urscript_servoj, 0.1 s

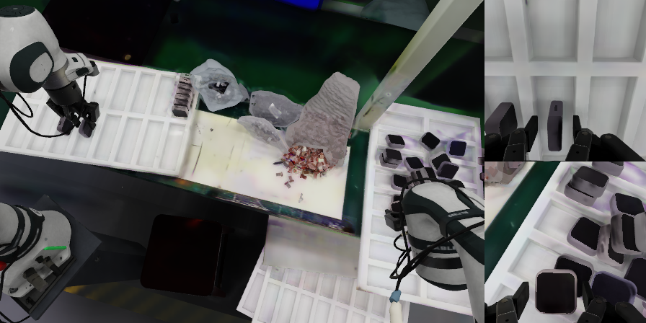R joints -10 29 12 -124 44 166 -93, 615 -359 42, 29 27 -92, 76 -65 5, 66. L joints 2 5 23 -156 -4 146 1, 301 526 46, -21 -11 -97, 45 -89 0, 45. Camera 245 -95 853, 27 20 -94, 58 -81 0
servoj([-0.1775, 0.5055, 0.2124, -2.1705, 0.7654, 2.8928, -1.6153]) # right
rq_move(67) # right
servoj([0.0282, 0.0813, 0.3964, -2.7168, -0.0751, 2.5430, 0.0183]) # left
rq_move(125) # left

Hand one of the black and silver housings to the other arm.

servoj([-0.1757, 0.5055, 0.2114, -2.1705, 0.7654, 2.8928, -1.6153]) # right
rq_move(78) # right
servoj([0.0298, 0.0716, 0.3974, -2.7168, -0.0699, 2.5304, 0.0159]) # left
